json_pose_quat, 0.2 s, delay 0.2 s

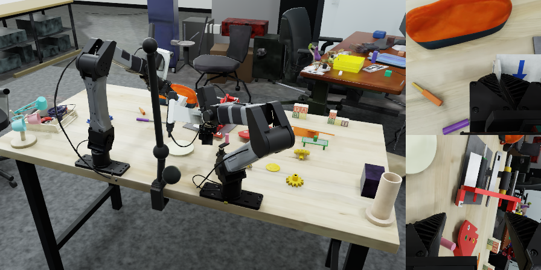R 242 -74 127, 77 36 -53, 51 14 85, 93. L 453 192 112, 70 -10 -71, -21 -98 -7, 4. Camera -879 -484 740, 81 31 -49, 36 -93 0
{"right": {"position": [0.242, -0.074, 0.127], "rotation": [0.244, 0.503, 0.714, 0.421], "gripper": 0.093}, "left": {"position": [0.453, 0.192, 0.112], "rotation": [0.009, 0.918, -0.109, 0.382], "gripper": 0.004}}

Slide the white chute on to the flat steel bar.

{"left": {"position": [0.446, 0.151, 0.096], "rotation": [0.041, 0.922, -0.085, 0.375], "gripper": 0.000}}
